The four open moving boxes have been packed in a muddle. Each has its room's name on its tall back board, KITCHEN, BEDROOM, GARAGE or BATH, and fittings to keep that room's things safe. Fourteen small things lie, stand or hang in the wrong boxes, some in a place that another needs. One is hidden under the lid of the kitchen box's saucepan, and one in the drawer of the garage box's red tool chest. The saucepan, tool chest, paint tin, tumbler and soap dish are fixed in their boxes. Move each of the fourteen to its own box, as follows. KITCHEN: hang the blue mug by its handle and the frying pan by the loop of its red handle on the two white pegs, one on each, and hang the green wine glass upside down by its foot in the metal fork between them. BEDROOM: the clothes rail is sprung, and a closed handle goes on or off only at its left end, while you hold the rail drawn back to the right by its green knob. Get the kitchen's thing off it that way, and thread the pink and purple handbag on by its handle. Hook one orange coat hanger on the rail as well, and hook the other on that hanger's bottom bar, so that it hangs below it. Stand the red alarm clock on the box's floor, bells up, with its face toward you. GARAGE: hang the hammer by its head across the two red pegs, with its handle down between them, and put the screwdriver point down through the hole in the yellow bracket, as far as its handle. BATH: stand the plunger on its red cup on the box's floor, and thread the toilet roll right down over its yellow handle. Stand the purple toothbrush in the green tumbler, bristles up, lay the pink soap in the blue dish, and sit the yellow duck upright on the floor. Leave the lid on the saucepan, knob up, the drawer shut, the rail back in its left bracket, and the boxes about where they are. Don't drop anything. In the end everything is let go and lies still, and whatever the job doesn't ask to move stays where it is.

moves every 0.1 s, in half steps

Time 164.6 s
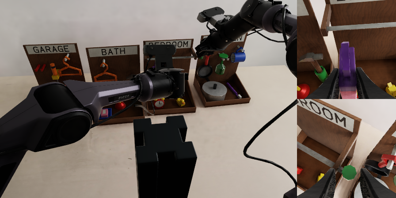C541 R544593419464578551581499559029 L502607400487549586599505512020

R499498508
R498496506
R498498506
R498498506502500502477
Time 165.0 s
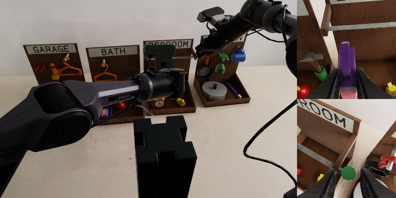C541 R544593419464578551581499559024 L502607400487549586599505512020

R498498506502500502477
R500498506502502502488
R498498506502500502492
R498500506502500502492
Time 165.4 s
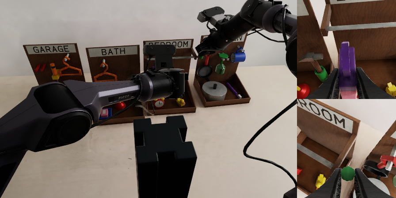C541 R545593420464578551581499559016 L502607400487549586599505512020

R498500506502500502492
R498500506
R498500504
R498498504
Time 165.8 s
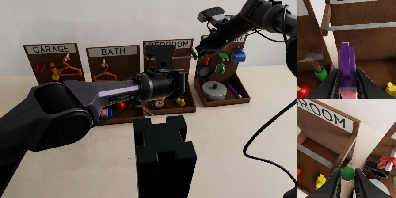C541 R544593420463577552580499559016 L502607400487549586599505512020

hold
R514502501498502500490
R530506498496502500490
R550504499
R568504500
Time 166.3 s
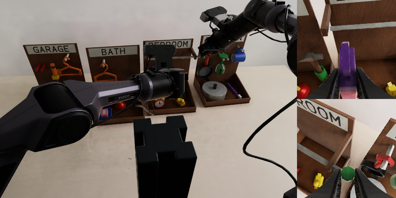C541 R548593420463577551580499560016 L502607400487549586599505512020

R564502502
R550502503500502500490
R532500502
R520500501
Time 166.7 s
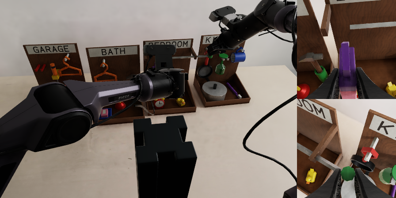C541 R553593421462577551580499560016 L502607400487549586599505512020

R514500501
R514500501
R514500501
R514500499
R514500499
R514500499
R514500499
R512500499
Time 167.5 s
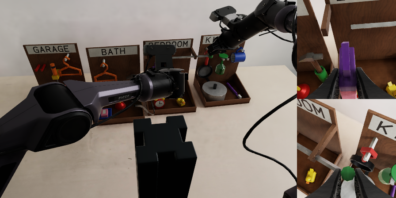C541 R554593421462577551580499560016 L502607400487549586599505512020

R510500499
R506500498
R504500500
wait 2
L489504511498498500490
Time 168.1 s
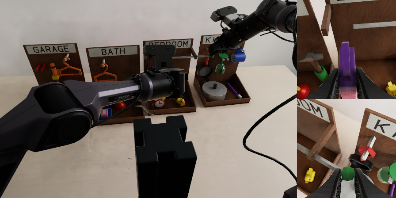C541 R554593421462577552580499560016 L502607400487549586599505512020

L480508525496496500490
L483506539
L487500549
L495494550
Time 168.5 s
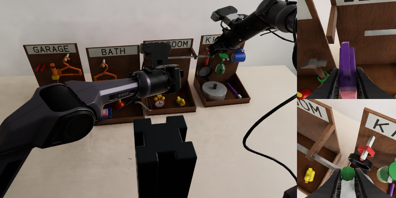C541 R555593421463577552580499559016 L499608406485550585599505515020

L501492546
L506492536502502498490
L508490527
L509490513
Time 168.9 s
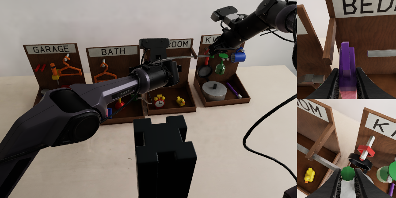C541 R555593421463577552580499559016 L499608412485549586599505514020

L510490503
L506490498
L504492498
L504492498
L504492498
L504492498
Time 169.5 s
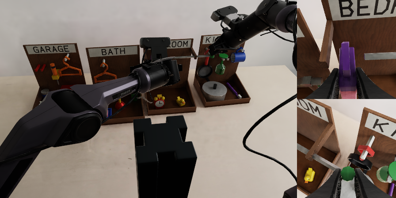C541 R555593421463577552581499559016 L499608413486549586599505514020

L504494498
L502496498
L502496498
hold
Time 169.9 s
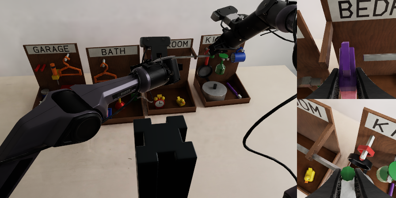C541 R555593421463577552581499559016 L500607413486549586599504514020

hold
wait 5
R490498497502502498490
R480496495
R468496494
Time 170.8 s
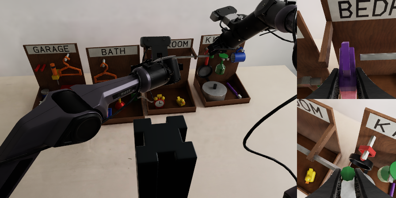C541 R553593421463577552581499558016 L500607413486549586599504514020

R458494493504500498490
R454494495
R452494497
R460494497
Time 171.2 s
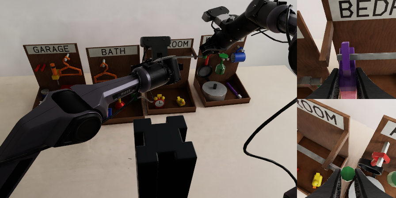C541 R547593420464577552582499558016 L500607413486549586599504514020

R470494498502498500490
R482496499
R488498499
R490498499502498500518
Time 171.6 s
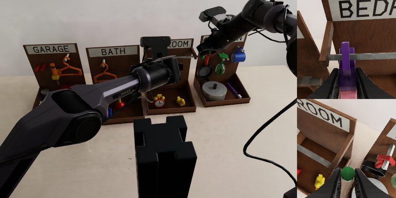C541 R546593420464577552582500557017 L500607413486549586599504514020

R490496499502498500518
R490498499502496498513
R488498497502492496500
R484500495502490494500
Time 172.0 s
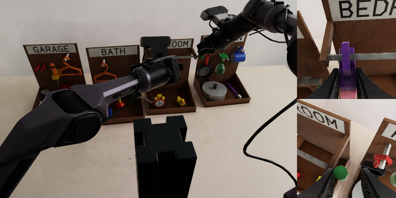C541 R546593421464577553584501554032 L500607413486549586599504514020

R484500495502490496500
R486500495502492496500
R490500495502494498500
R492500497
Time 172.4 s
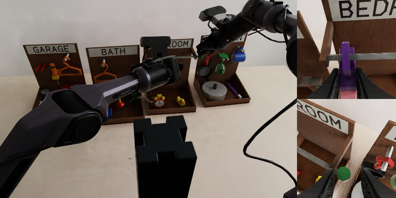C541 R545593421464577553582499557032 L500607413486549586599504514020

R496500498
hold
hold
hold
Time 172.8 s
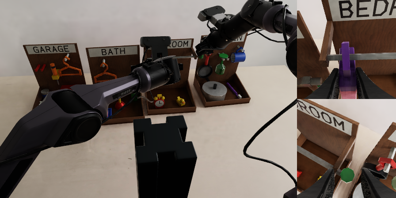C541 R545593420463576553582499558032 L500607413486549586599504514020

hold
hold
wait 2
R508498493496500500500 L506500498
R515496485 L514500497502502500490
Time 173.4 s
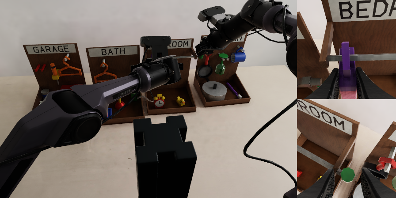C541 R545593420463576553582499558032 L500606413486549586599504514020

R525476478 L514504497
R532460470498502500500 L510512499502502498490
R546470469496506498500 L504520500500500500490
R556490470494510498500 L502524500500500502490
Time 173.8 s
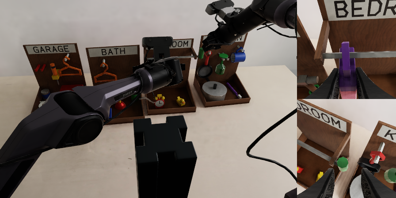C541 R550586417464576555583498556032 L502607412487549586599503514020

R577556481486516497491 L500522500
R595610490478522495491 L500518500
R604634501478526493494 L500512500
R610638507480528493500 L502510500
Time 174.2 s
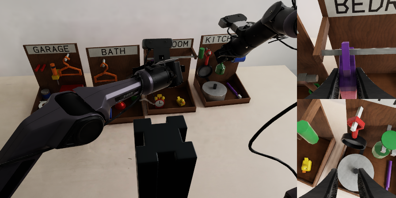C541 R563600415472581552589502546023 L501608412486549586599504514020

R610634507484528493500 L502510500
R610630505486528493500 L502510500
R608626505489526491500 L502506500
R606626505489526491500
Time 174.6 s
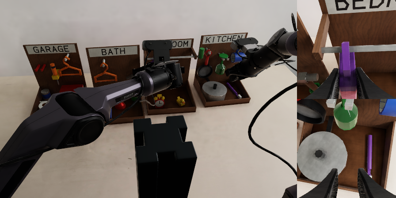C541 R580620416482585550595502531023 L501609412485549586599505514020

R580594505493518492500
R556562506496512494500
R528532502498506496500
R516518501
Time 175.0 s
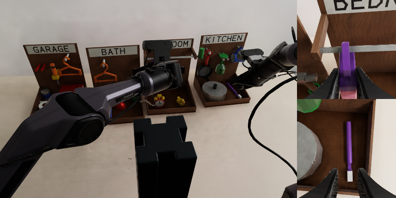C541 R588628417488586550597500524023 L501609412486549586599505513020

R510514499
R508516497
R506516496
R506514496
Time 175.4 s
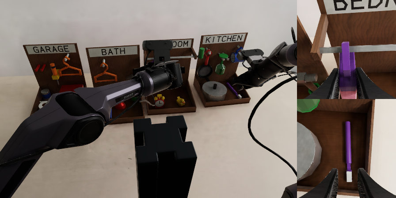C541 R588629417488586550597500524023 L501609412486549586599505513020

R506512496
R506508498
R504502498
hold
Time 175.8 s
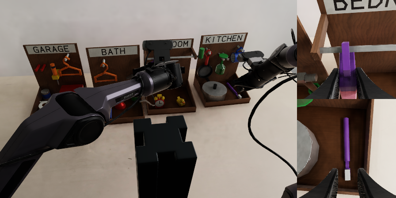C541 R589630417488587549597500523023 L501609412486549586599505513020

hold
hold
R491506519502498500500 L500500500498500500520
R481514539506496500500 L500500500500500500520
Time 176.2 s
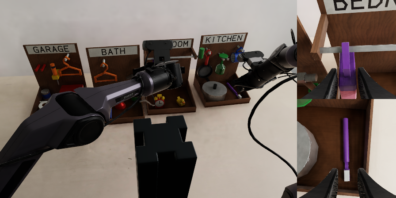C541 R589631418489586549597499524023 L501609412486549586599505513031

R481532547506496500500 L500500500500500500513
R483544545
R486542531502498500500 L496484494
R489536519500498500500 L493468486502498498500
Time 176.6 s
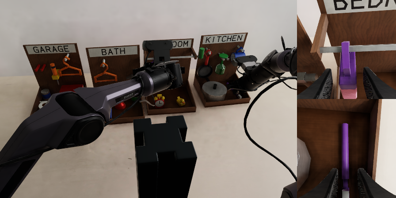C541 R588639423488586549597499525023 L501609412486549586599505513038

R494520508 L500462464500498496500
R498508504500500500500 L511454447499500492500
R498502504 L499462450491508491500
L483476459482516493500
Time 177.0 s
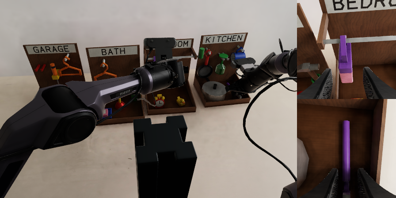C541 R587641423488587548597499525023 L503604404490552585599503510038

R498500504500500500477 L471500476471530484491
R498500504500500500477 L472518492464544474491
R498500504500500500490 L472526500470546462494
R496500502500500500492 L476528502481546455500
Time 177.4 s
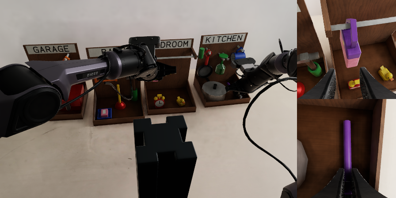C541 R588641423488587548597499525008 L498608402516567573599488489029

R496500502500500500493 L480536503495534454500
R496500502500500500493 L482544503507524456500
R496478498 L484536503521510461500
R494458496500498500493 L484526503530498468500
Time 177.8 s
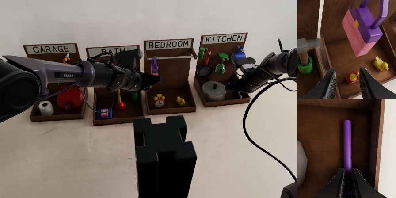C541 R588640423489587548597499524008 L494619401540560569591467476029

R496446498 L478516507541484483500
R496438502 L469516512550470497500
R496454502 L455526515553456515500
R496472500 L451534511548450529500
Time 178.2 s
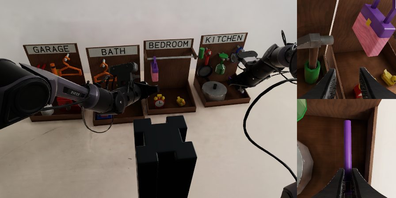C541 R588634424489587548597498525008 L491623403530539587594471481029

R496484496 L455524511546446537500
R496488496 L457512511541442541500
R496488498 L463510508532452534500
R496486498 L468510498520462529500
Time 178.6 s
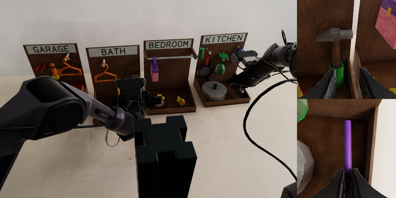C541 R588634423489587548597499525008 L486627404499523597600494502029

R496488498 L474506496511476517500
R498490500 L484502499505486508500
R500494500 L490496503504494502500
L494494504
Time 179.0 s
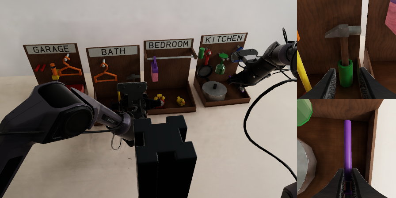C541 R587632423488587548597499526008 L484628403492520598600499509029

L496494504
L496494504
L496496502
L496500502
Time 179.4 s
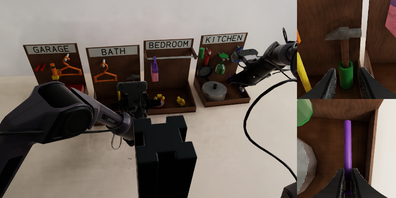C541 R587632423488587548597499526008 L484627404491519598600499509029

hold
hold
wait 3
L492506524498500502500
L487512547496502502500
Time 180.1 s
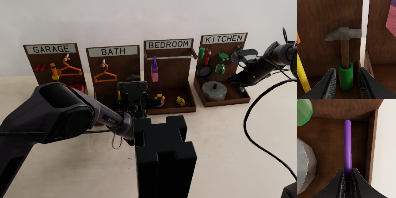C541 R587632423488587548597499526008 L483628405490519598600499510029

L486516561
L488520565494502502500
L501514548498504502500
L508508533
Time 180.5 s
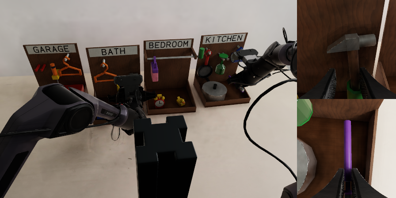C541 R587632423488587548597499526008 L480629415488519597599499512029

L513506513
L512504503498504502500
L512504499
L510504499
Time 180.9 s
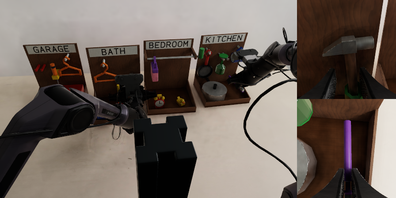C541 R587632423488587548597499526008 L480629416489519598599500512029

L510504499498504500472
L510504499498504500472
L508504499498502500486
L500504500498500500491
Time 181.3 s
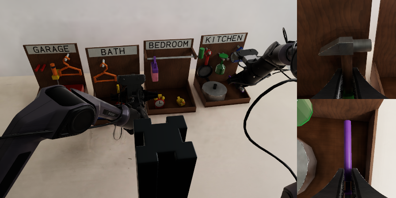C541 R587632423488587548597499526008 L482629416490519598600500510011

L500504500498500500491
L500504500498500500491
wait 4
L498486498
L494468496500498498491
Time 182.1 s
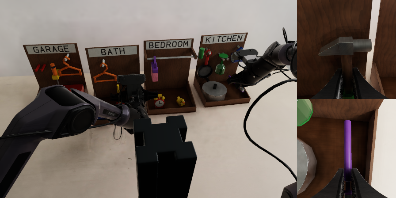C541 R587632423488587548597499526008 L482629416490520598599500510011

L496438496
L496410498502500496491
L498406498504500500491
L500416498506502504491
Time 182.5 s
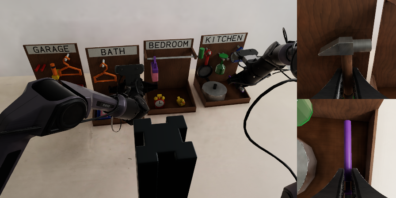C541 R587632423488587548597499526008 L481620416490521597599499510011

L500446498
L500468498
L498478498
L498480496
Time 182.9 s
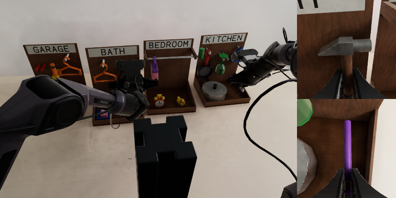C541 R587632423488587548597499526008 L481617416491521597600501509011

L498482498
L500486500
L500490500
L500494500
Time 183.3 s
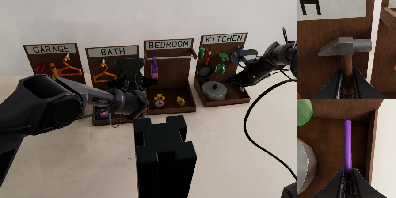C541 R587632423488587548597499526008 L481615416491520598600501509011

L500494500
hold
hold
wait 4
L508490476502506502490
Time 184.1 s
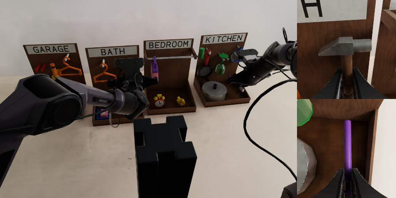C541 R587632423488587548597499526008 L481615416490520598600501510011

L515480455506512506490
L495474424505518512490
L472472404503524514490
L423478417501518514490
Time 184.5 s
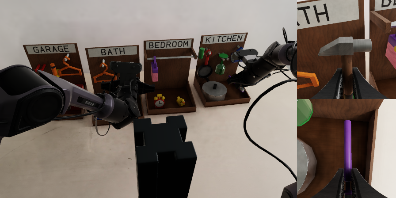C541 R587632423488587548597499526008 L479610403500518598600509498011

L388482439501510510490
L358486471504502504490
L340490492506494500490
L337494506506490496490
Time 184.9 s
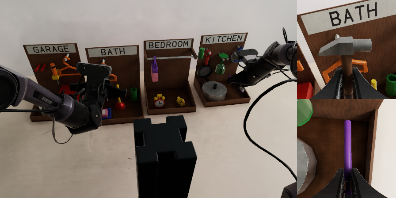C541 R587632423488587548597499526008 L456607398501516599599514497011

L339496512506488494490
L341496514506488492490
L341496516507488490490
L342512520505488488490
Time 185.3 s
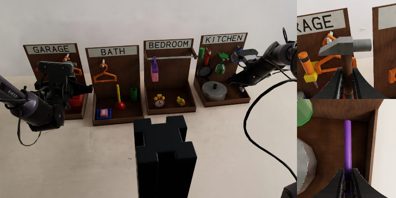C541 R587632423488587548597499526008 L429606400494512599599510505011

L342528522503486488490
L357544535501490486490
L371556548499494486490
L411558544499500488490
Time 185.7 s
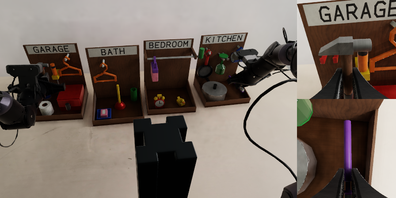C541 R587632423488587548597499526008 L405612406489512599599504511011

L444556532497502490490
L473542516496502494490
L489524509
L494512506
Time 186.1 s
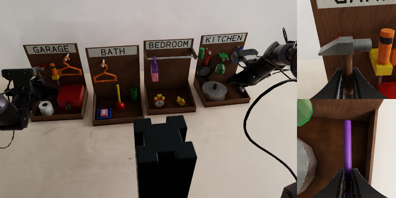C541 R587632423488587548597499526008 L401617408491514599600502509011

L494508504
L492508503
L492510503
L494508502
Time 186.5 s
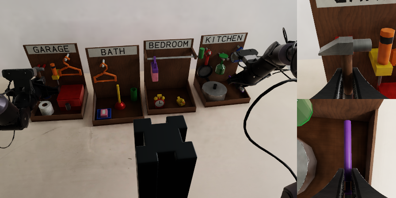C541 R587632423488587548597499526008 L401617408491514599600501509011

L496504502
L496502500
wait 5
R500494476499492492492 L497504510496498498490
R499490454495482484492 L495510520494496498490
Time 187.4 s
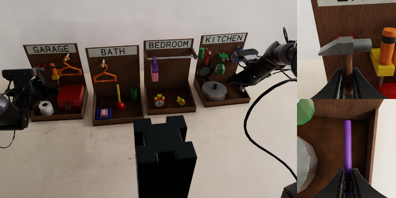C541 R587631422489587548596498527008 L401617409491513599600501509011

R493464425492466469492 L498510534494498498490
R488442411493452457492 L499512542492498497490
R459438417493442451492 L504506538494500498490
R434442430493434451492 L504502534498500500490
